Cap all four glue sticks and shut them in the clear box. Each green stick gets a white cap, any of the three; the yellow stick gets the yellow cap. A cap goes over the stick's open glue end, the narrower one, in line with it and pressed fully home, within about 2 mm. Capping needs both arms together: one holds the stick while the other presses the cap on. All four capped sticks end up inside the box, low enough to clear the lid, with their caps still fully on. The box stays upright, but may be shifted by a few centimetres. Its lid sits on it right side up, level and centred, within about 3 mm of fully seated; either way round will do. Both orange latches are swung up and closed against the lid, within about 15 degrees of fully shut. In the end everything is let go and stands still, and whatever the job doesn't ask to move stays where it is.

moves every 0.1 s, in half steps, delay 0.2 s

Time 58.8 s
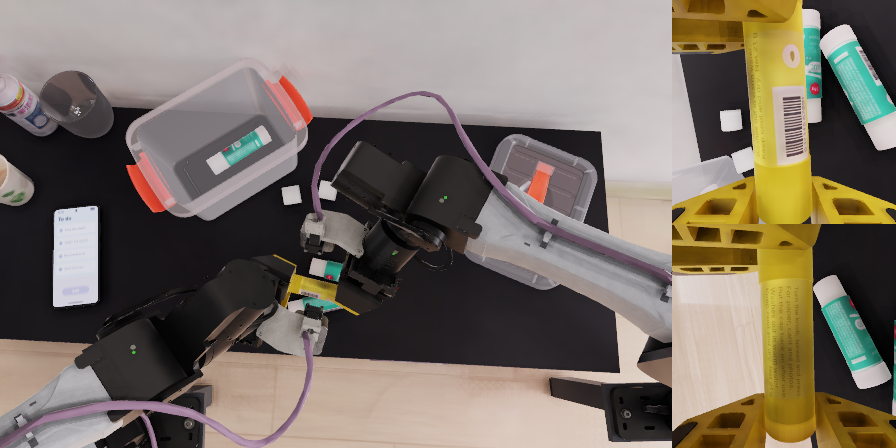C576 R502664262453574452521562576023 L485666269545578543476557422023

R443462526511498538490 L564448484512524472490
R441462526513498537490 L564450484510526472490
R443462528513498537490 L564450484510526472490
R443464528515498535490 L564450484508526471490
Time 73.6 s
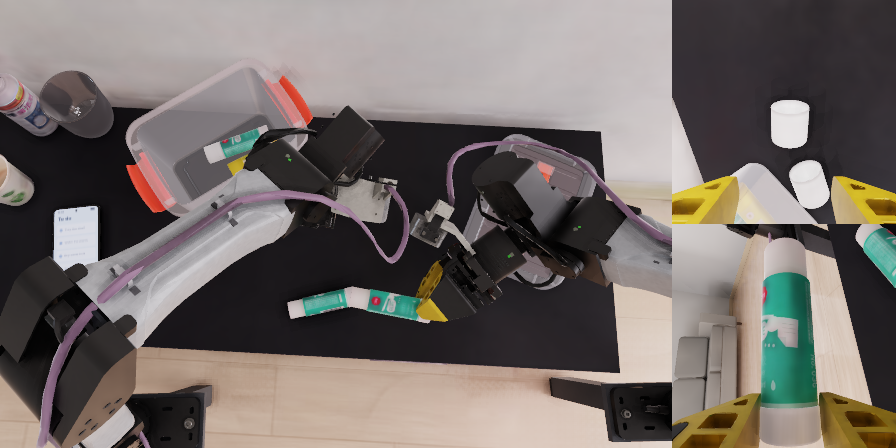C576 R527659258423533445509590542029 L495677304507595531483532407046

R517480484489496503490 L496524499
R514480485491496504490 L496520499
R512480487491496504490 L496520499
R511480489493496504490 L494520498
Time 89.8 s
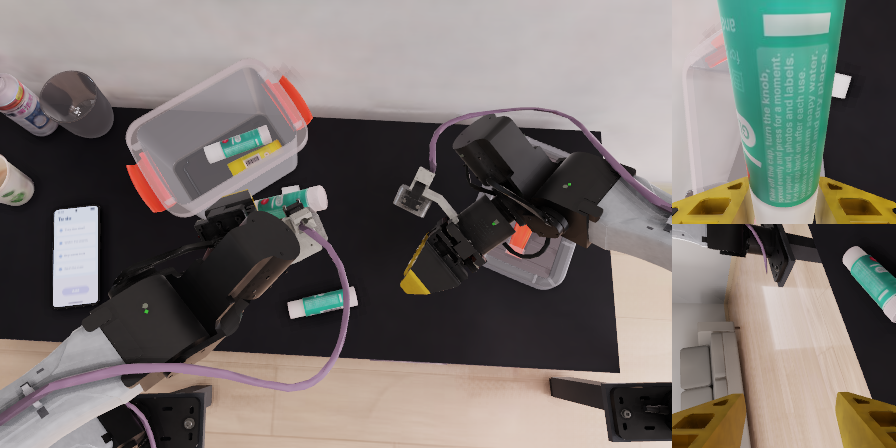C576 R522655266426541447521590539046 L473651291505572569534564431027

R484510504538494514500 L462512527458500503490
R482510506540494515500 L458510532458498503490
R481512507541494515500 L455512529454498502490
R484510506536494512500 L460514526458498503490
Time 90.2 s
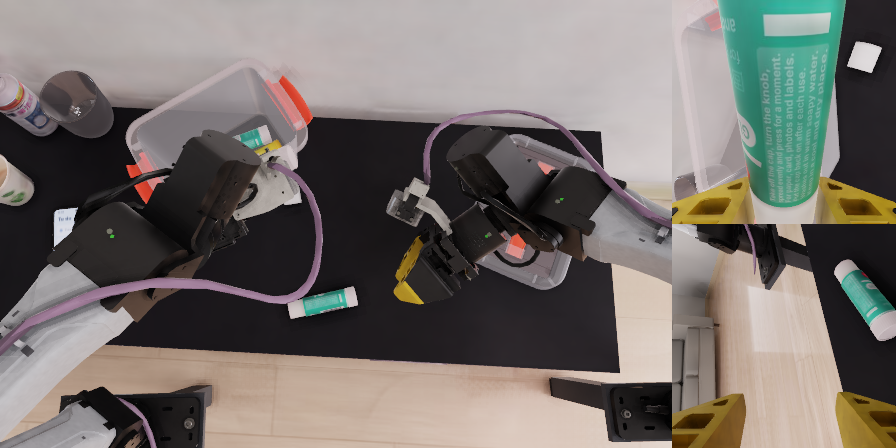C576 R520658265425544450515584552046 L464650299500583556539552424027

R482510506538494512500 L453520529456496503490
R480512505542492513500 L450528526454496502490
R482512506538494512500 L459528522458496501490
R482514506538492512500 L455544521456492503490
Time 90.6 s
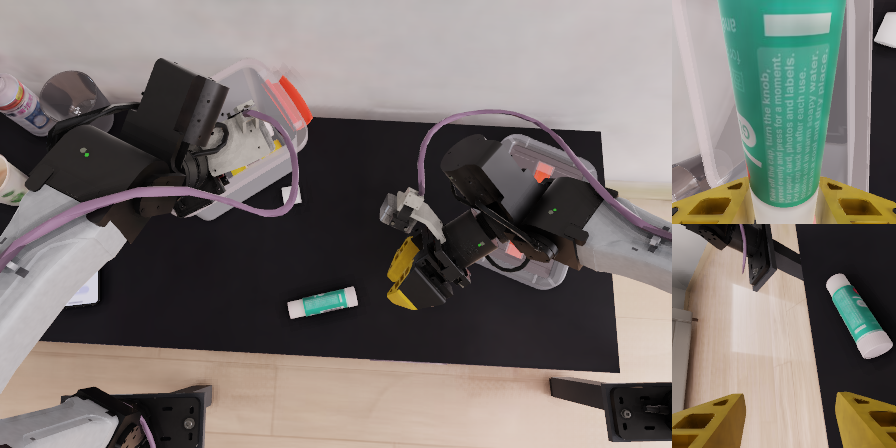C576 R518661265425548455509576564046 L457649307495590542543540419027

R481514507540492513500 L458556516451492504490
R483512508537494510500 L468554512456494501490
R484518506537494510500 L471574500458492501490
R482520506537492508500 L481586487458490501490
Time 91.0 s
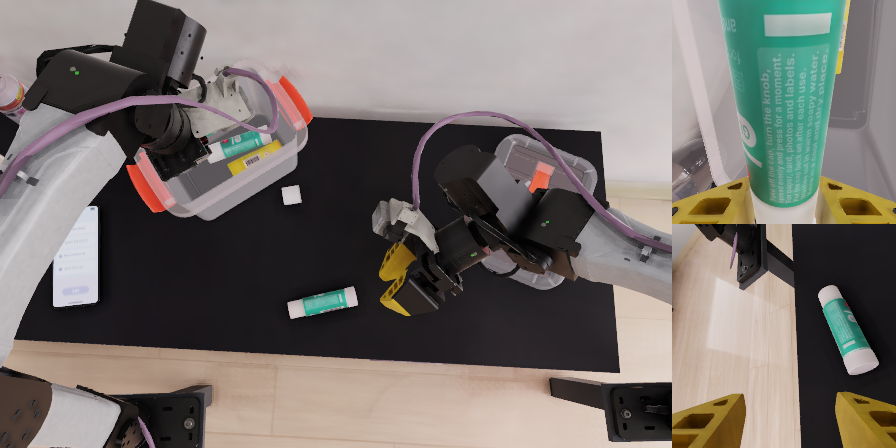C576 R515663264424551459503566575046 L449653315489596527549529417027

R483518508537492508500 L492584485463490500490
R481520507537492508500 L497592489471492499490
R481526507539492508500 L497596487480494497490
R483528508536492505500 L498588485485496494490
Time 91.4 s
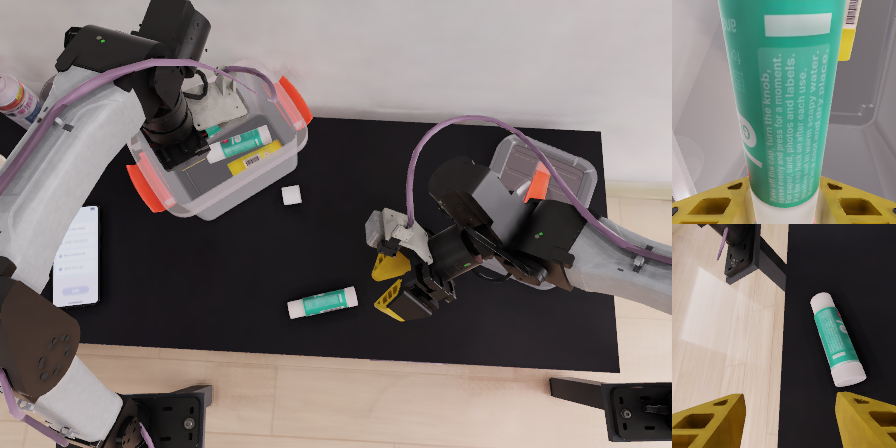C576 R513665264424554463497554584046 L446664316485598511552518416027

R481532507538490506500 L499590487487496494490
R479536509542490505500 L500588492489496493490
R477544508547488504500 L500580492491498494490
R478552506547486502500 L501574490489498493490
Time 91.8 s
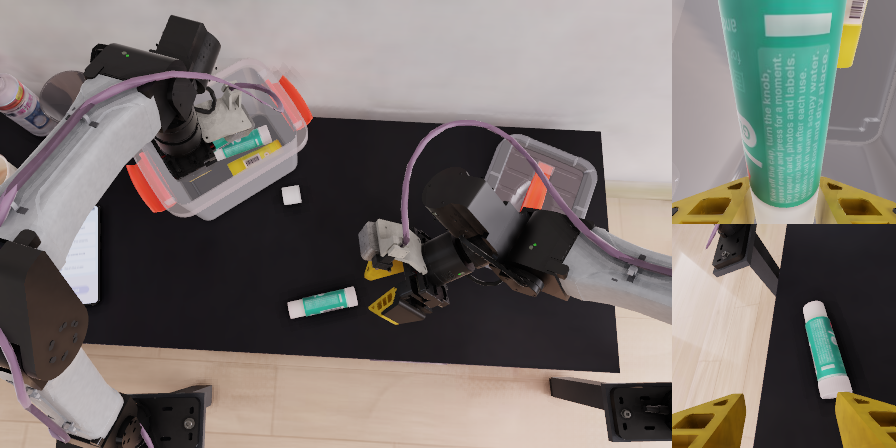C576 R511667264424556468491539591046 L445674315484598508552515416027

R480554507547486502500 L500562492489498493490
R481552509545488502500 L501556490489498495490
R481552509539490500500 L500546485489498495490
R479552509535492499500 L499538481487498494490
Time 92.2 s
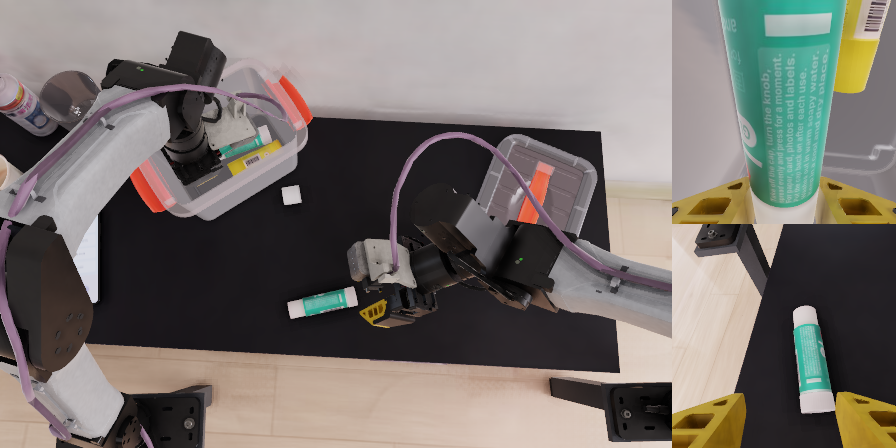C576 R508671263424560474483520597046 L446681316484598509553516417027

R479554509525494498500 L497532479486498496514
R481554507519498499500 L497530479486498496512
R485542508513500499500 L496530478485498496511
R490528508508500500500 L496530476485498496500
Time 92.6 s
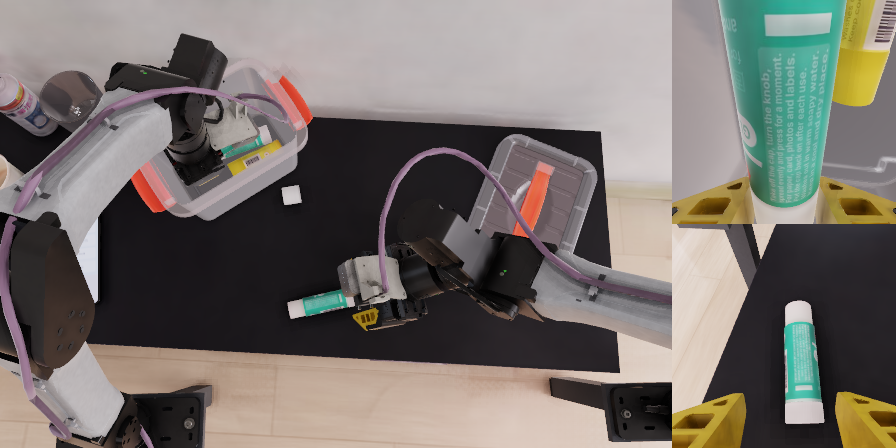C576 R506677263425563479478506597046 L446683317485598510553517417033

R494520507506500500500 L496514476485498496500
R496518507 L496496476485498496500
R497520505 L496468476485498496500
R498520506 L497438481486498496500
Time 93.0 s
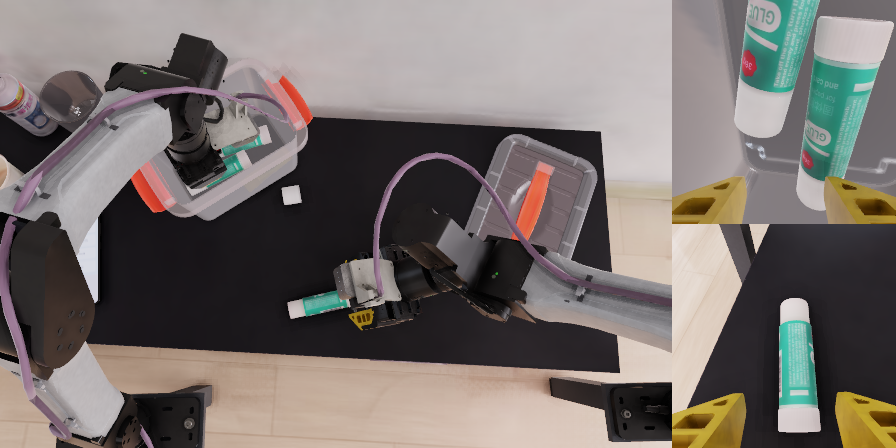C576 R505679263425563480478503597046 L446682317485598510553517417039

R498520506 L497440479487498494500
R498520506 L497432474487498494500
R497520505 L494430467486498496500
R498520506 L494426469486498496500
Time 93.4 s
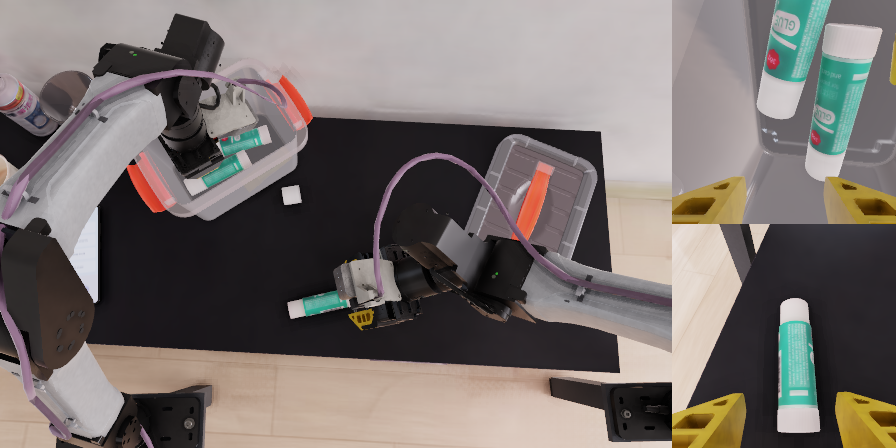C576 R505679263425563480477503597046 L446675318485598510553517417039

R498518506 L496446470487498494500
R499514504 L494456467486498496500
R497514503 L494464467485498496500
R499514504 L495464472486498496500
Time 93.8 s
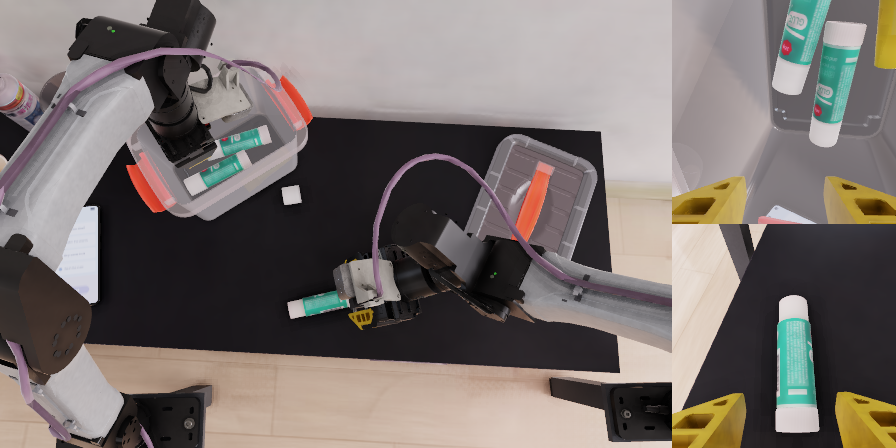C576 R505679263425563481477503597046 L446664319485598510553517417039

R499514504 L497466474489498495500
R499514504 L497478474487498494500
R499514504 L495482474486498496500
R499514504 L496482476487498494500
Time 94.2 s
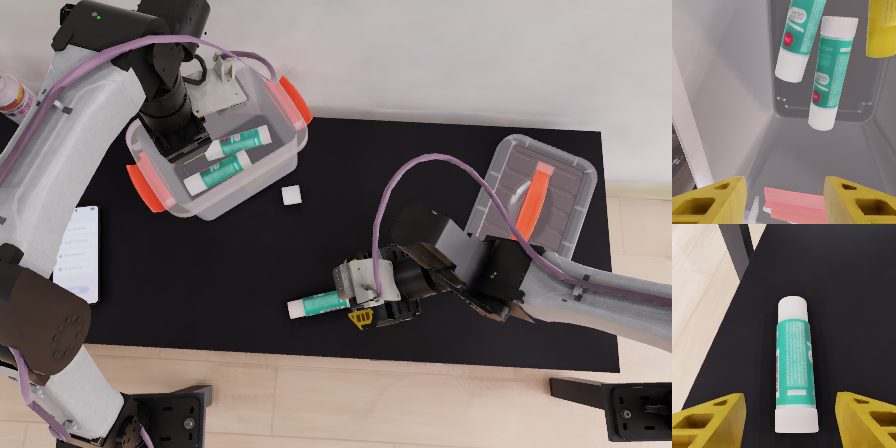C576 R505679263425563481477503597046 L446659318485598510553517417039

R499514504 L497484479489498495500
R499512502 L497486479487498494500
R499506502 L497490479487498494500
R498502501 L497494479487498494500
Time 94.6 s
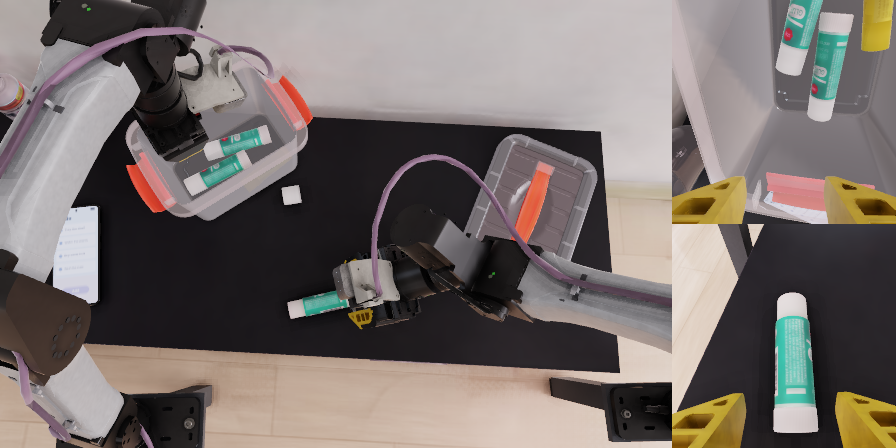C576 R505681264425564481478503597046 L446655317485598510553517417039

L497504479486498496500
L497508479486498496500
L499508481487498494500
L498508483489498495500
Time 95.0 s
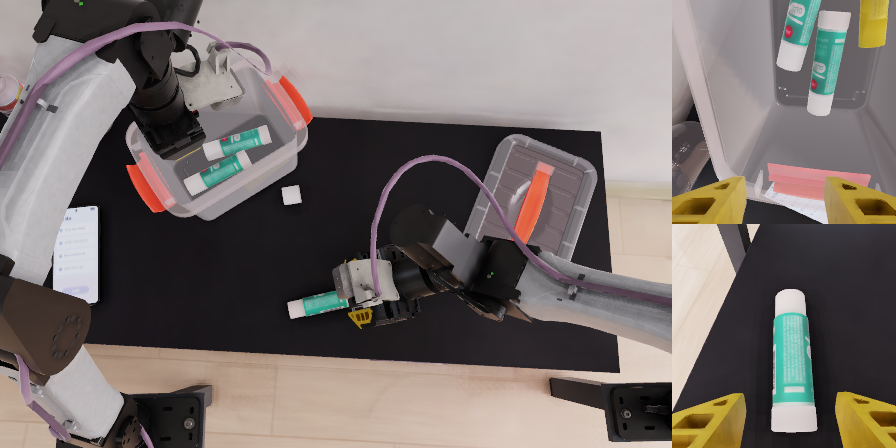C576 R505681264425564482478502597046 L446653317484598510553516417039

L498508483489498495500
L498508483489498495500
L498508483489498495500
L498508483489498495500
L500508485489498495500
L499508489490498497500
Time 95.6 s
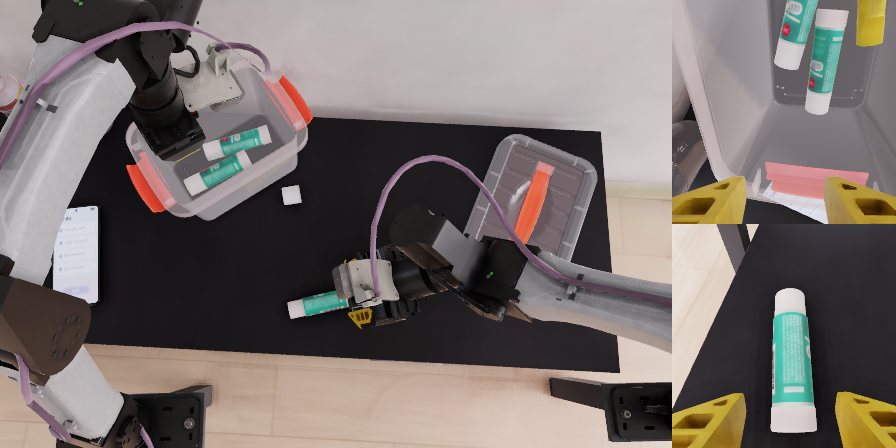C576 R505681264425564482478502598046 L446653316485599508553515417039

L502506494494500498500
L501506498
L502506499
L502506501
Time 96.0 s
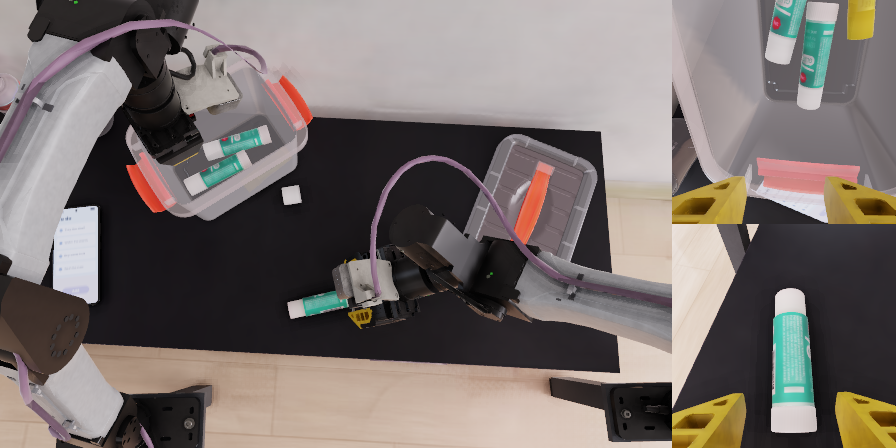C576 R505681264425564482478502597046 L445653315486599505554512417039

L502506501
L502506501
L502506501
L502506501
L502506501
L502506501
L500506500
L500506500
L500506500
L500506500
L500504500
R496502501 L507504498502498501508
R489506501499502502500 L512504495504496501508
R483516502 L519504493508492500500
R477522502499504504500 L523504490512488501500
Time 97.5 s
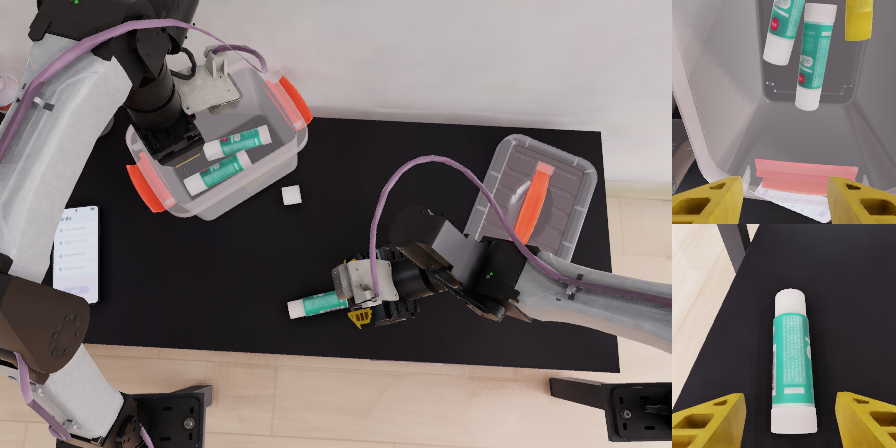C576 R504682264425564482478502597046 L446653315487599505555512417044

R475530502 L533498486520484501500
R475534502 L536486489529482501500
R477532502 L538478489535478499500
R479526503 L539478494539474500500
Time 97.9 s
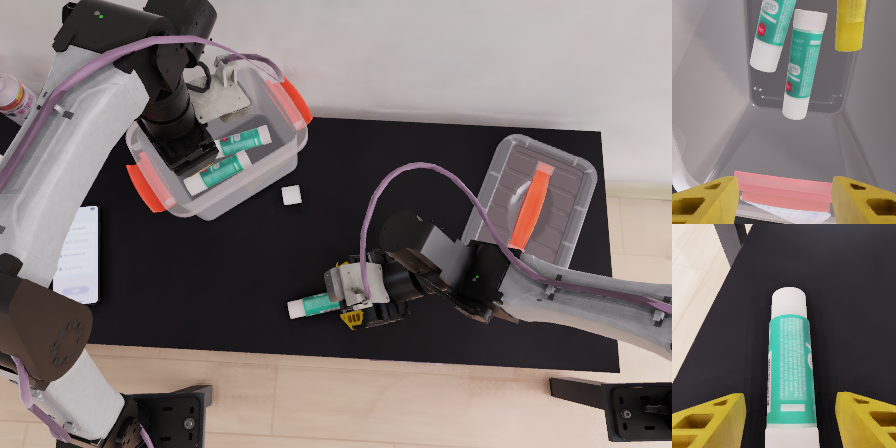C576 R501686263425564482477501597046 L449657312486599505559512420046

R482518504 L539482494540472498500
R485510502 L540486496540470498500
R489504503 L540486496540470496500
R493500502 L540486498540470496500
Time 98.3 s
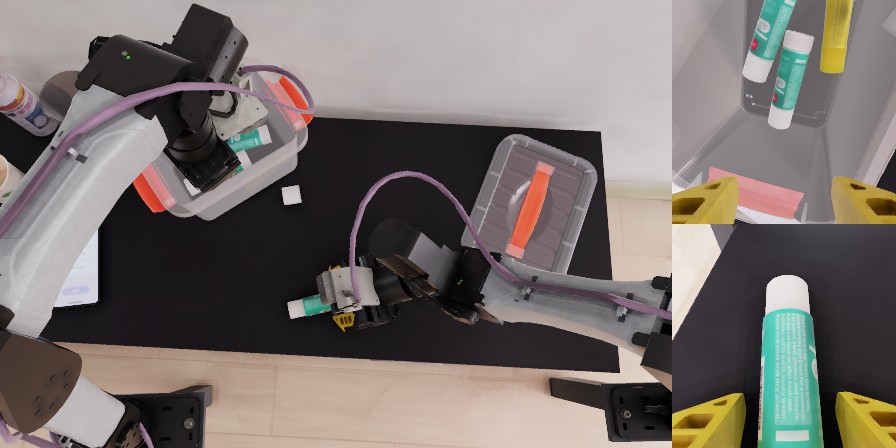C576 R499692263425564482478501597046 L456656308485597516566522428046

R497498503 L538486498543470495500
L538486498543470493500
R499498502498502499460 L536486497543468493500
R499500502498502499460 L537486500544468491500
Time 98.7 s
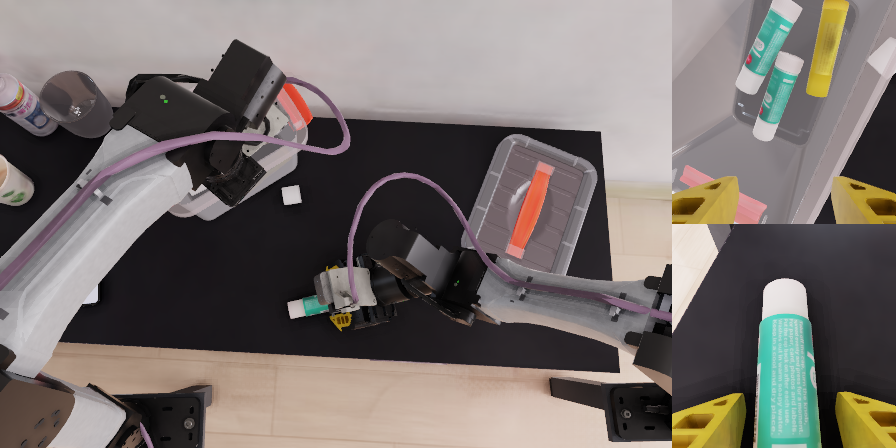C576 R498692263424563482478500597046 L463657305483595528574531440046

R499500502498502499472 L537488500544470489500
R499500502498502499472 L535490499544470489500
R499498502498502499472 L535490499545470487500
L535490501545470485500
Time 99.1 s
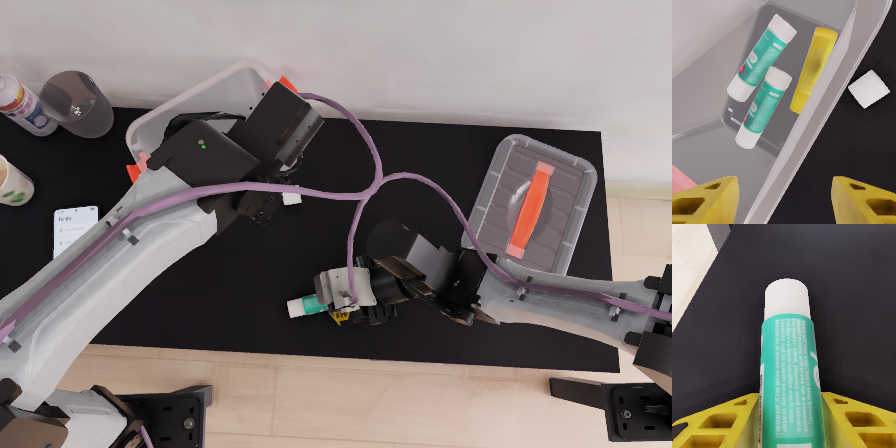C576 R498692263424563483478500598029 L470658303481590539581536454046

R515484500 L533494501545472485500
R528470497497500497490 L533496501546472483500
R548450500488502497490 L531498502548472482500
R564428503480504497490 L528500503548472482500
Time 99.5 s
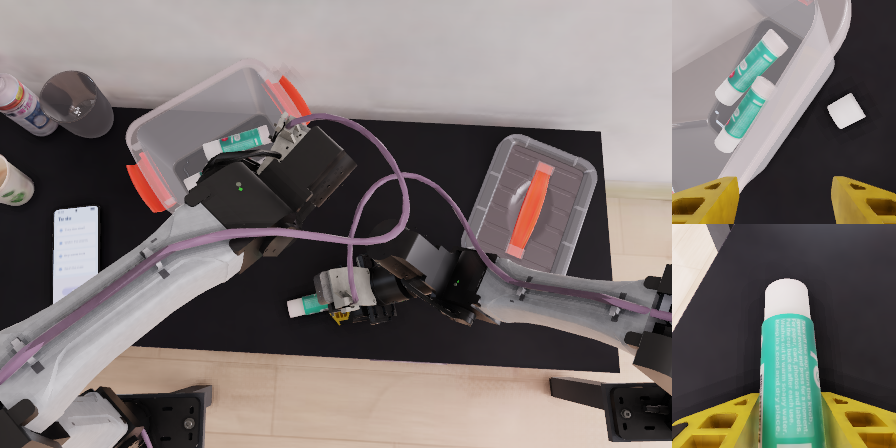C576 R498692263424563483478500598029 L476661300480585550587539469046

R575414506471506500490 L523502506546474481500
R580412509464508503490 L518502509544476481500
R577430500463506500490 L513502512540480484500
R581444493457506497490 L510506511538482483500
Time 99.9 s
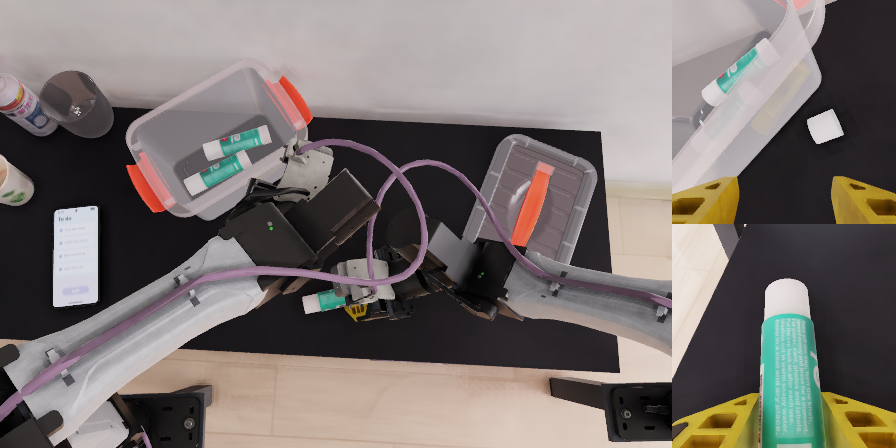C576 R505685265425563481481507598029 L481665298480577560591537483046

R587450486453504496490 L511508511538482483500
R583454485455504496490 L510510509535484487500
R587448486455504498490 L510512511535484487500
R589444485455504498490 L510518511535484487500
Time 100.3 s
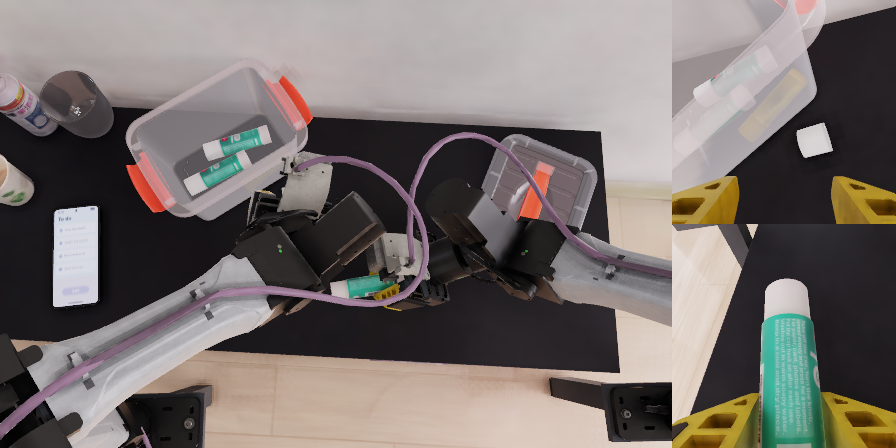C576 R516677268424560475486522597029 L482668298480571568595532495046

R584450481457502499490 L504520509530486487500
R588448482455502496490 L504520509530486487500
R591450479453502496490 L505516512531486485500
R585454477455502496490 L506512510530488487500
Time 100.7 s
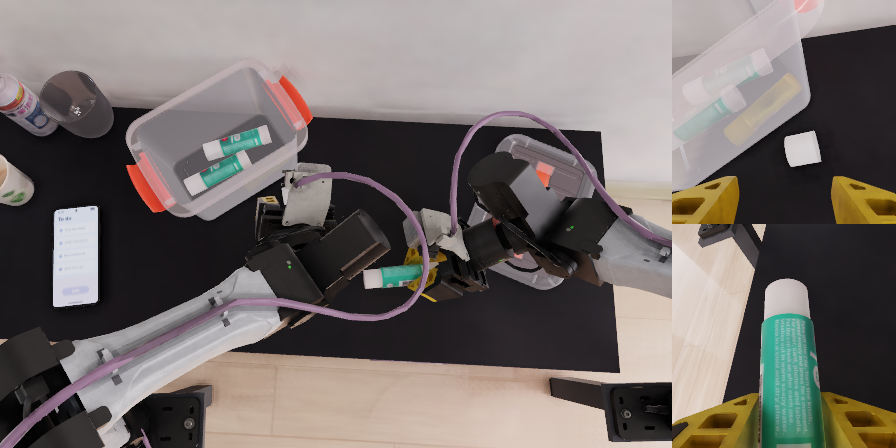C576 R527671270423556470491537592029 L484672298480565574596526503046

R585450477457500497490 L504514509530490489500
R578450473459498497490 L501512511527490491500
R569450473463498498490 L499508510525490490500
R558446476468498502490 L497508510523492492500
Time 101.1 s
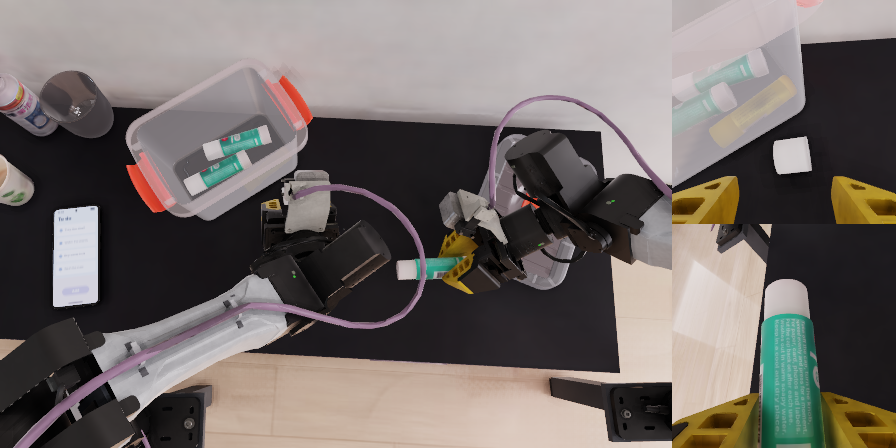C576 R538667271424554463497554584029 L485676299481559578597520509046

R550446476472498505490 L495508509520492493500
R543448478476498506490 L495510509518494496500
R537452479478498504490 L495510509515494498500
R527456478482498506490 L492504506515496500500
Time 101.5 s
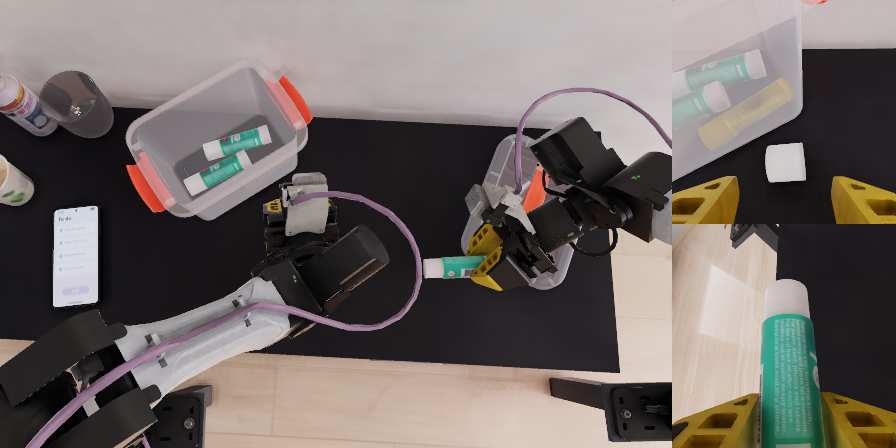C576 R546665271425551458500564577029 L485678300481555581598516513046

R522460479484498506490 L490502506513496499500
R522462481484500506490 L488504505512496501500
R524462486484500506490 L490506506510496503500
R524462488484500506490 L488508505509496505500
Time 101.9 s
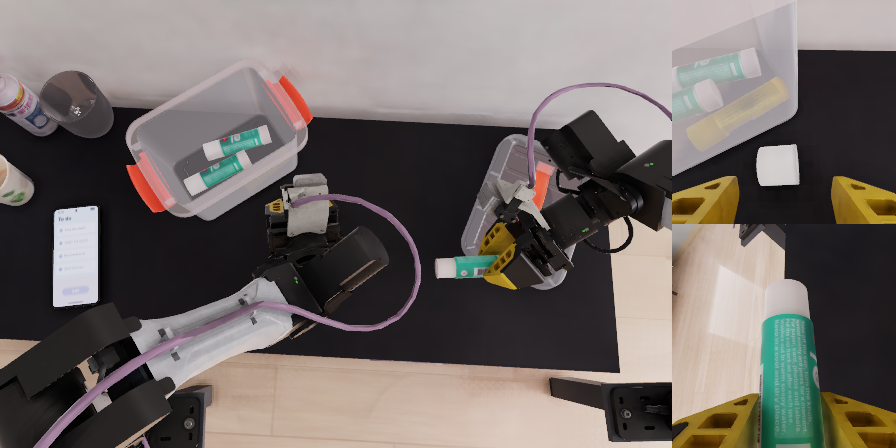C576 R550662271426550455500567575029 L486680301482553583598513513046

R520464487486500507490 L486506505509496505500
R515470483486500507490 L484500504509496505500
R511474482486500505490 L485500502509496505500
R509476484486502505490 L483498502507496506500
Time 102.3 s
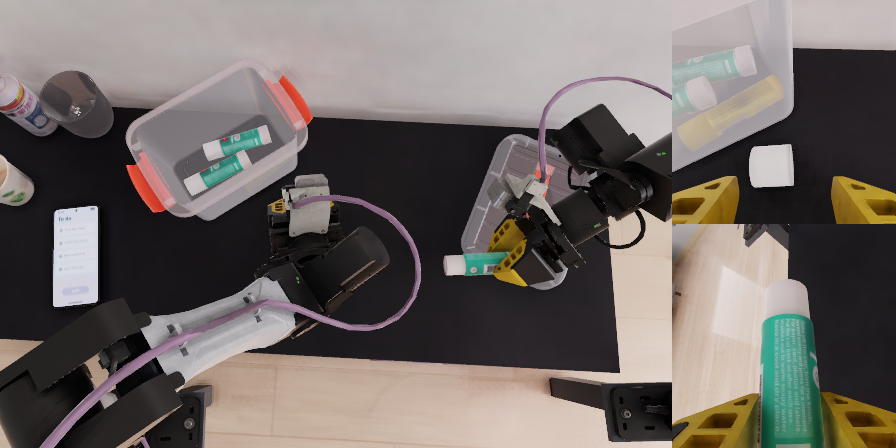C576 R552660272426549455499568574029 L487681302482553583598512513046

R506476485486502505490 L483498502507496506500
R506476487488502507490 L483498502507496506500
R506476487488502507490 L483498502507496506500
R506476487488502505490 L483498502507496506500
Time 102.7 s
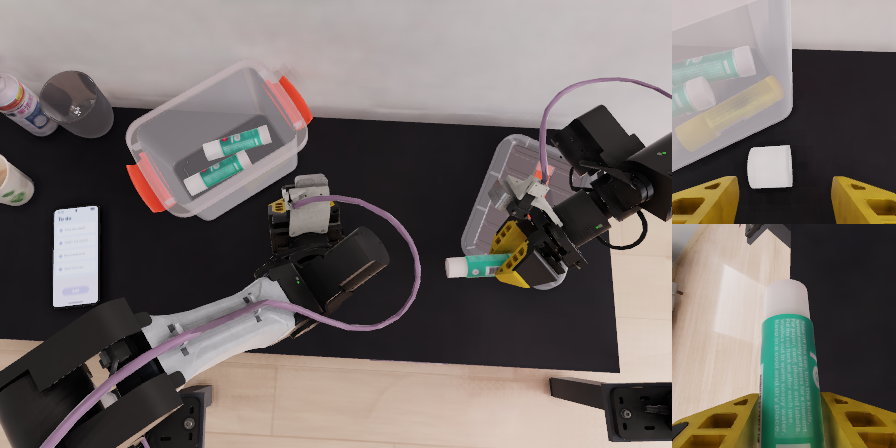C576 R552660271426549454499568573029 L487681302483553583598511514046

R506476487488502505490 L483498502507496506500
R507476488488502505490 L483498502507496506500
R506476487488502505490 L485498500507498506500
R506476487488502505490 L491498502505498505500
R506476487488502505490 L496498501
R506476487488502505490 L499496502
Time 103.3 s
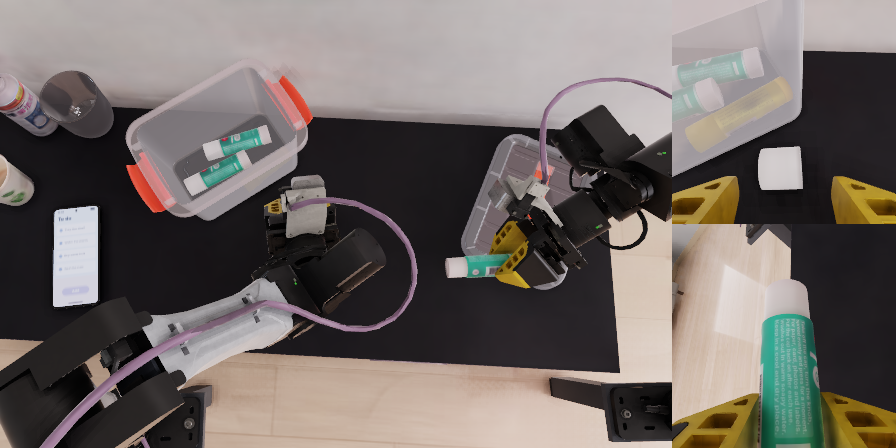C576 R552660271426549454499568573029 L485682302480551584598513515046

R506476487488502505490
R505478489490502506490
R505482491493502504490
R503486495
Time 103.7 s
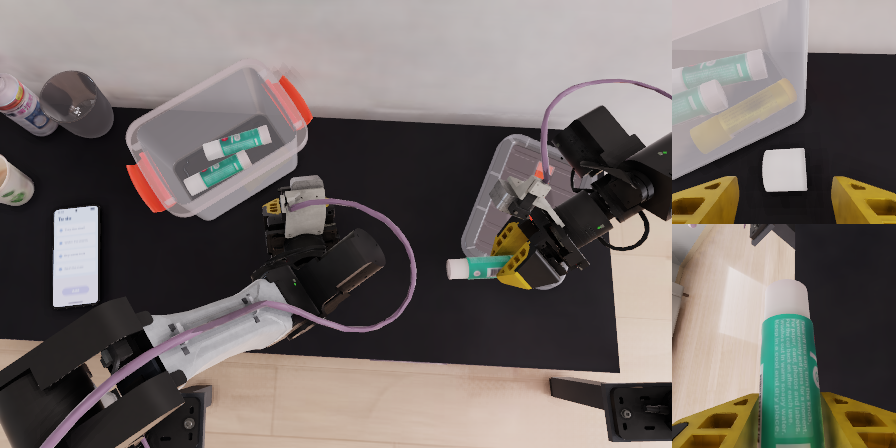C576 R553659270425547453499570571029 L484681302480550584598514515046

R503488495
R503490497
R501490496
R503490497
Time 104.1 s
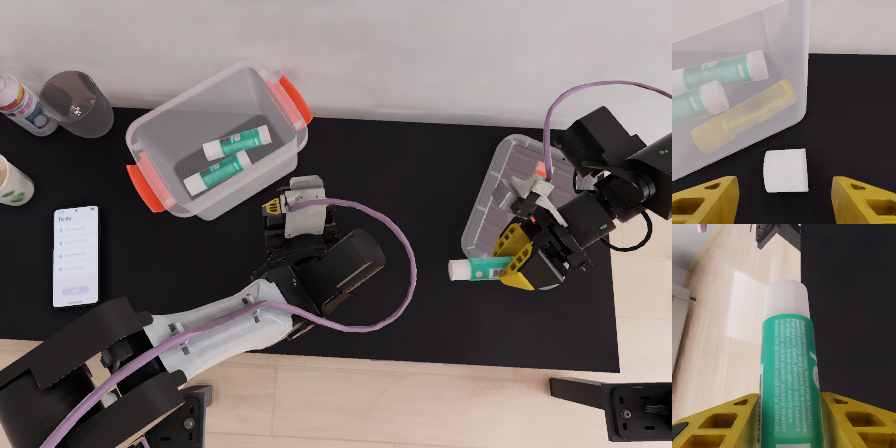C576 R553658270425545452499572569029 L484681302479550584598514516046

R503490497
R501490496
R501490498
R501490498
R501492498 L503506505
R501492498 L502514507499502498500
R501490498 L501526513
R501492498 L499532518499502496500
R501490498 L496540522499502496500
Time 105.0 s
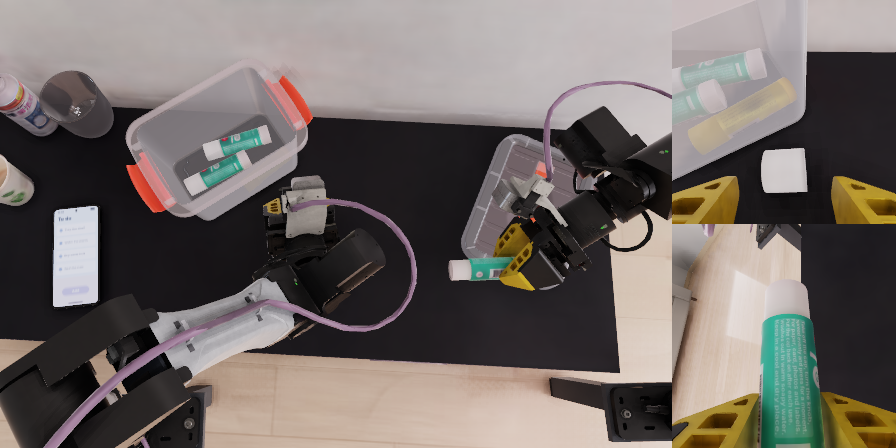C576 R553658270425545452499573569029 L484683302479550584598515516046

R502490499 L496546522499504496500
R502490499 L495544517497504495500
R501490498 L498540516497506495500
R501490498 L499530510497506495500
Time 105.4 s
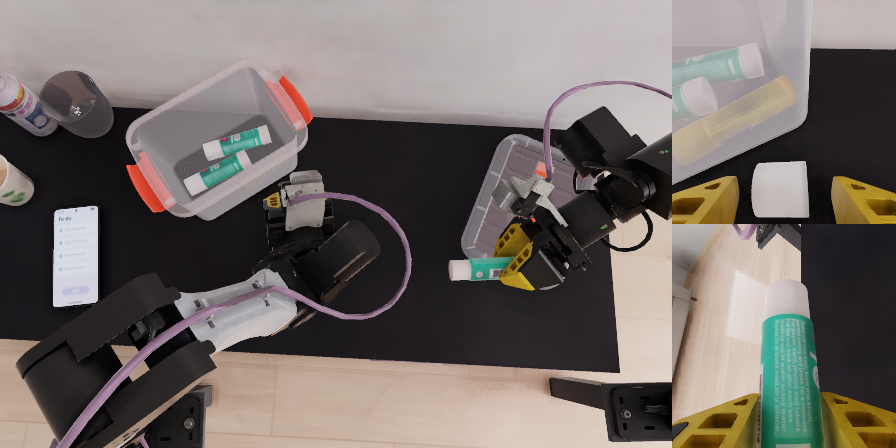C576 R553658270425545452499573569029 L483688306478549585598514517046

R501492498 L502526509497506495500
R501492498 L501520502497504495500
R501492498 L501516498497504497500
R501492498 L501512496497504497460
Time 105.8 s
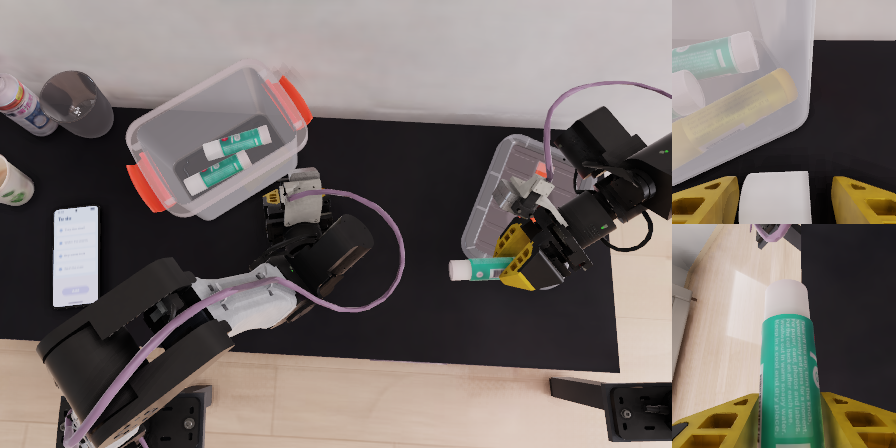C576 R553658270425545452499573569029 L483691309479548585598513516046

R501490498 L500512494494504498460
R501492498 L498514493494504498473
R501494498 L498514493494504498474
L498514493494504498474
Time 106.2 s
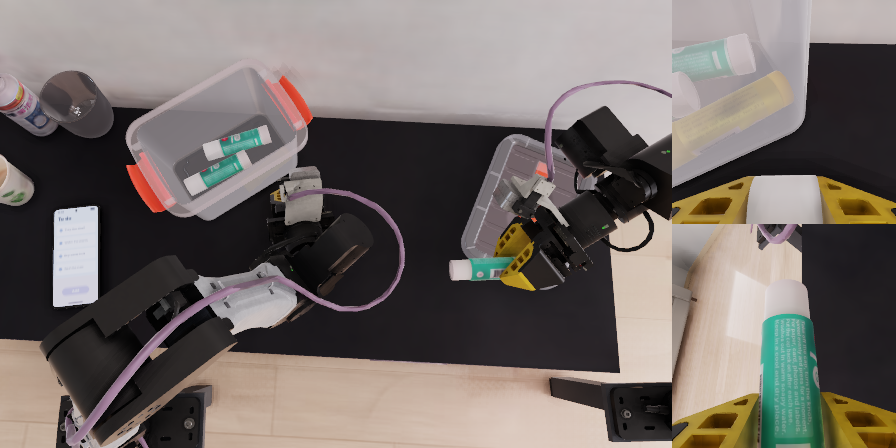C576 R553658270425545452499572569029 L483691309480548586598512516027

L498514493494504498490
L497500487494502500490
L497484479496500501490
L507476465
L518470455
L532468449
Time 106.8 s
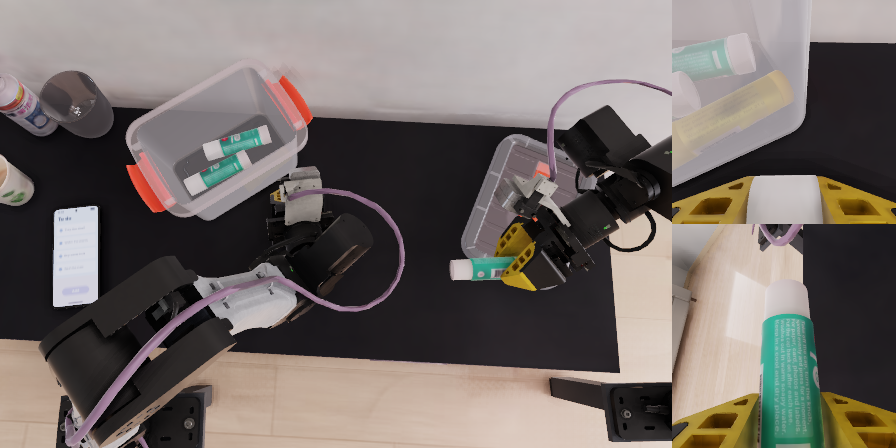C576 R553657270424544452498572569029 L483691309480549585598513516026

L540468451
L537472456503496497490
L531476461503494497490
L521486466503494497490
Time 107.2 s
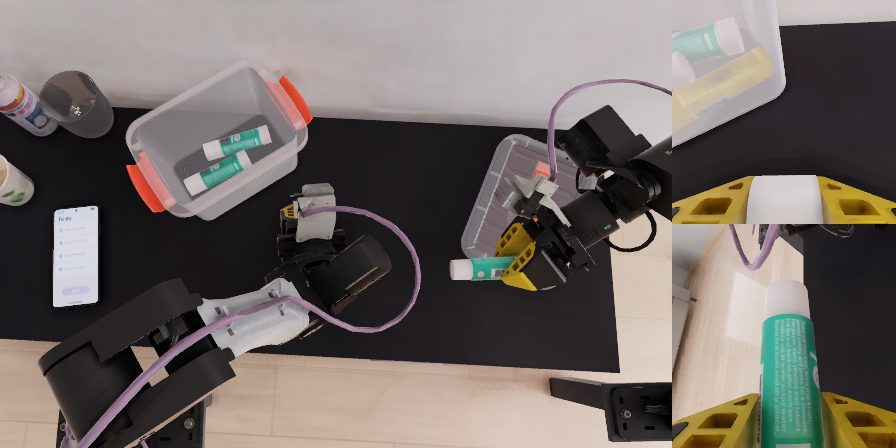C576 R553657270424544452498572570029 L488690301481550584598515513026

L515496473502494499490
L505506481502494501490
L502516486501494502490
L498516491
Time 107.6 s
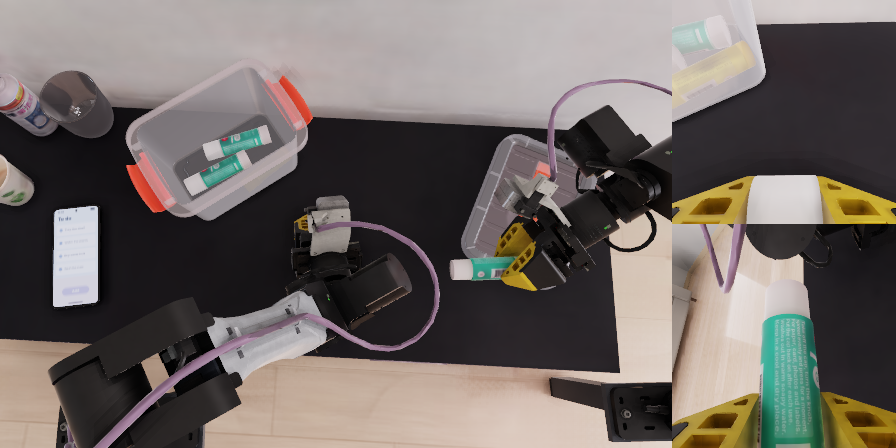C576 R553657270424544452498572570029 L493689297482550585598513514026

L500512494
L501502496
L503498497
L503498495502498499521
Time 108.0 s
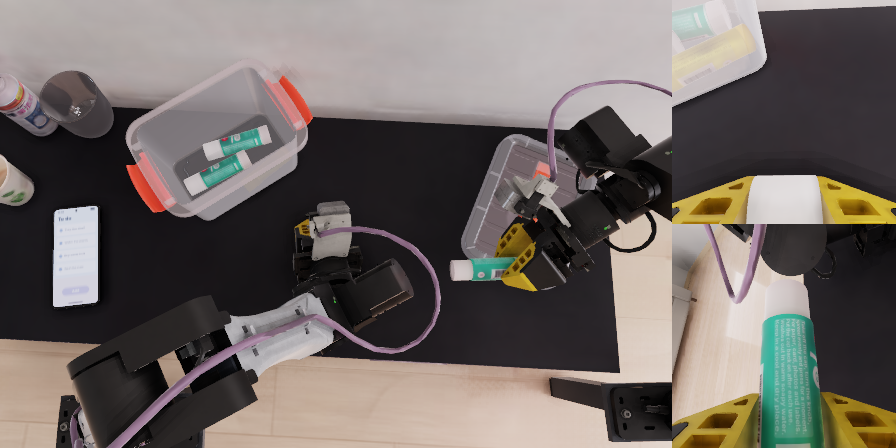C576 R553657269424544452498572569029 L493691296480550584598514515026

L503498497502498499521
L503498495502500499519
L503498497
L503498497
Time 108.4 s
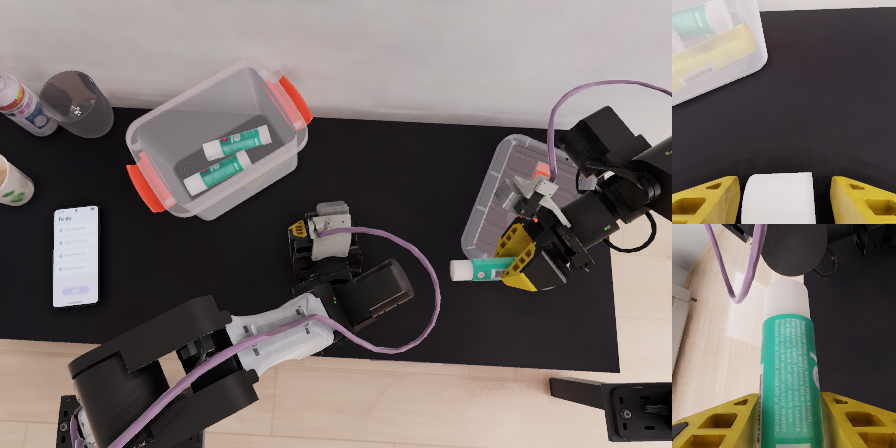C576 R553657269424544452498572569029 L493691296479550584598514516046

L502498494
L500498494
L502484486
L506470479
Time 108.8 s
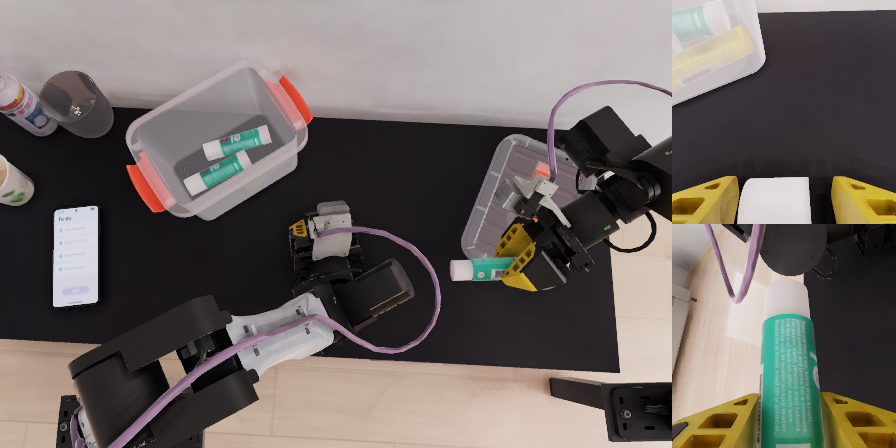C576 R553657269424544452498572569029 L493691296480550584598513516046

L507462475492506506500
L508454477488512507500
L509452484479520509500
L510462486470528513500
L508474486464534517500
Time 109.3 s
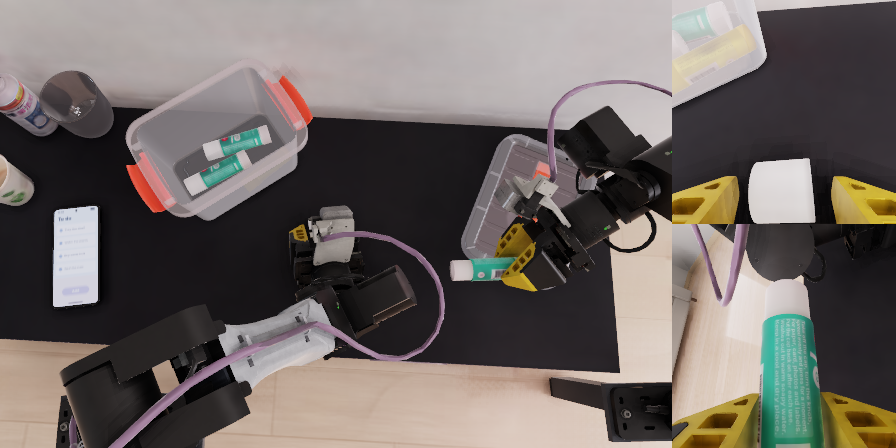C576 R553657269424544452498572569029 L494689293481552583598517512046

L506482487462538519500
L503482488462542519500
L506480487462544517500
L506480485463546515500
